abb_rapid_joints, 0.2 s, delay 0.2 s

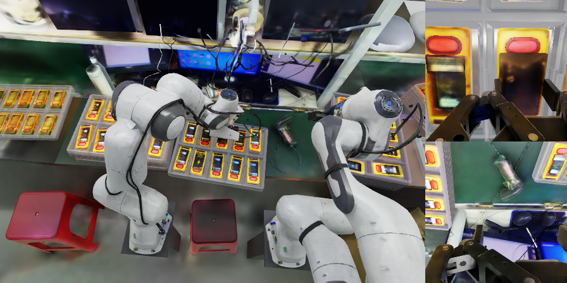R joints -3 -62 -7 -161 -3 126 -9, 346 -354 392, 45 1 -89, -2 100 0, 88. L joints -17 22 -16 -131 13 152 -40, 435 8 44, 0 0 -100, 9 100 0, 54. Camera -186 32 1152, 47 2 -88, 8 -100 2
T_ROB_R: MoveAbsJ [-2.8,-62.3,-7.3,-161.1,-2.9,125.7,-8.6], vmax, fine, tool0;
T_ROB_R: g_MoveTo 88.3;
T_ROB_L: MoveAbsJ [-17.4,22.0,-16.3,-131.2,13.3,151.5,-40.2], vmax, fine, tool0;
T_ROB_L: g_MoveTo 53.6;

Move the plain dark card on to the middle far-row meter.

T_ROB_L: MoveAbsJ [-17.5,21.9,-16.3,-131.0,13.3,151.2,-40.5], vmax, fine, tool0;
T_ROB_L: g_MoveTo 43.8;
